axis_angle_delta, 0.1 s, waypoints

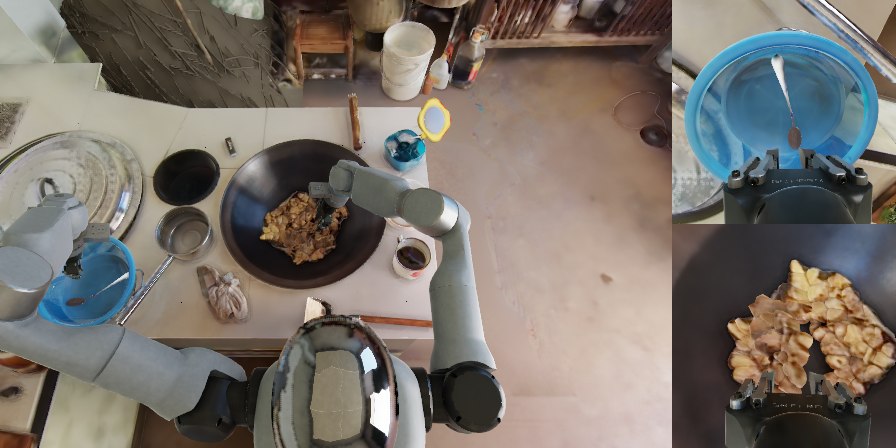R 557 81 -18, -4 34 -94, 99 11 0, 41. L 316 713 194, -12 40 -91, -96 -28 0, 25. Camera -12 -9 1210, 42 2 -91, 0 -100 -2

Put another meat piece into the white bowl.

right position: 0.1 0.1 -0.3; rotation: 0.35 0.63 -0.69 0.1; gripper: 4.2
left position: 0.0 0.0 -0.1; rotation: -0.56 0.52 -0.65 0.4
